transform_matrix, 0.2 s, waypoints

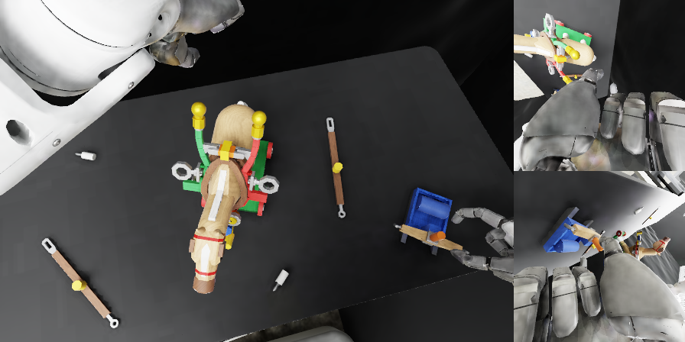R 275 -355 94, 28 54 -79, -92 40 -5, 48, tips -45 -72 197, -41 -129 197, -18 -80 94, 2 -81 88, 23 -81 82. L 572 40 386, 41 12 -90, 63 -75 19, 32, tips -41 80 195, -40 119 195, -17 77 97, 3 78 91, 24 78 85. Camera 265 36 727, 33 -7 -94, -21 -98 0
right matrix: -0.288 -0.916 0.280 0.275 -0.740 0.399 0.542 -0.355 -0.608 -0.051 -0.792 0.094; gripper: 0.048; thumb: -0.045 -0.072 0.197; index: -0.041 -0.129 0.197; middle: -0.018 -0.080 0.094; ring: 0.002 -0.081 0.088; little: 0.023 -0.081 0.082
left matrix: 0.654 0.635 0.411 0.572 0.653 -0.748 0.116 0.040 0.381 0.193 -0.904 0.386; gripper: 0.032; thumb: -0.041 0.080 0.195; index: -0.040 0.119 0.195; middle: -0.017 0.077 0.097; ring: 0.003 0.078 0.091; little: 0.024 0.078 0.085

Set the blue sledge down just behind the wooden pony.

right matrix: -0.288 -0.916 0.280 0.275 -0.741 0.398 0.540 -0.355 -0.606 -0.052 -0.793 0.094; gripper: 0.051; thumb: -0.045 -0.073 0.197
left matrix: 0.654 0.635 0.412 0.572 0.653 -0.748 0.116 0.040 0.382 0.193 -0.904 0.386; gripper: 0.033
